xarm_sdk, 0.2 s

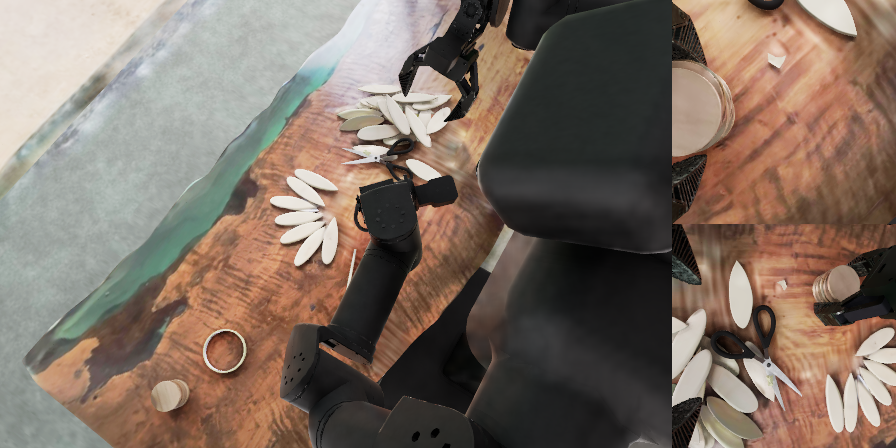R 256 -312 125, 4 42 -91, 100 -9 0, 95. L 188 -100 1, -13 -13 -98, -71 71 0, 76. Camera 156 193 985, 14 -23 -96, -85 -53 0
right.set_servo_cartesian([256.4, -311.5, 125.0, 180.0, -25.0, 85.0])
right.set_gripper_position(850)
left.set_servo_cartesian([187.5, -99.8, 0.6, 180.0, -10.4, -135.1])
left.set_gripper_position(682)

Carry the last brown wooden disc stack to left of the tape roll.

right.set_servo_cartesian([256.3, -311.4, 125.1, 180.0, -25.0, 85.0])
left.set_servo_cartesian([189.1, -99.1, 5.2, 180.1, -10.5, -135.0])
left.set_gripper_position(549)
